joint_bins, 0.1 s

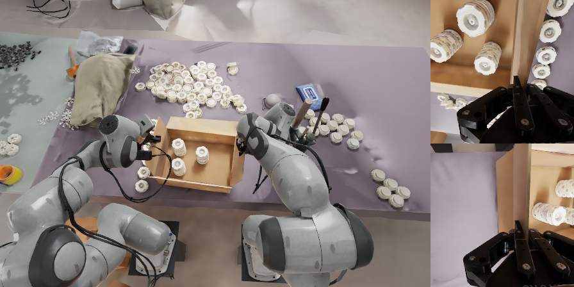R joints -7 -23 13 -154 33 123 -10, 359 -135 211, -8 38 -92, 11 92 37, 4. L joints -20 -37 34 -166 15 150 3, 399 274 225, 32 -15 -93, 8 99 -14, 4. Camera -89 -35 1171, 46 2 -89, 4 -100 0

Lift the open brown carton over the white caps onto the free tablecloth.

128 131 128 127 129 132 126 1 127 131 130 127 128 133 129 0
